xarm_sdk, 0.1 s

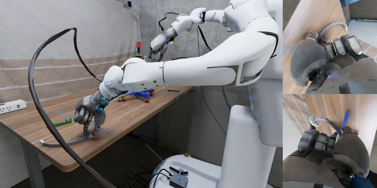R 454 -34 269, 26 -42 -87, -89 -45 -5, 26, tips -49 -144 233, -46 -177 233, -20 -142 134, 1 -143 131, 21 -149 123. L 440 568 8, -1 49 -87, 100 2 0, 13, tips -62 154 216, -61 175 217, -32 149 122, -11 151 120, 9 157 112. Camera -16 916 329, 50 -82 -27, -85 -52 0
right.set_servo_cartesian([454.3, -34.3, 269.1, -176.5, -29.6, -65.2])
right.set_gripper_position(235)
right.move_thumb(-49.1, -143.9, 233.1)
right.move_index(-45.8, -176.6, 232.7)
right.move_middle(-19.9, -142.3, 134.2)
right.move_ring(1.2, -142.9, 130.8)
right.move_little(20.9, -148.7, 123.5)
left.set_servo_cartesian([440.3, 567.7, 8.0, -179.9, -29.7, 90.9])
left.set_gripper_position(112)
left.move_thumb(-61.6, 153.9, 216.2)
left.move_index(-61.5, 175.2, 217.0)
left.move_middle(-31.6, 148.8, 122.2)
left.move_ring(-10.7, 150.6, 119.7)
left.move_little(9.0, 156.5, 112.4)

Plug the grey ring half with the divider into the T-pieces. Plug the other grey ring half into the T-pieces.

right.set_servo_cartesian([455.0, -35.4, 266.9, -176.8, -29.5, -65.3])
right.set_gripper_position(258)
right.move_thumb(-48.9, -144.2, 233.0)
right.move_index(-45.7, -176.0, 232.5)
left.set_servo_cartesian([440.5, 567.4, 6.6, -179.9, -29.7, 90.8])
left.set_gripper_position(101)
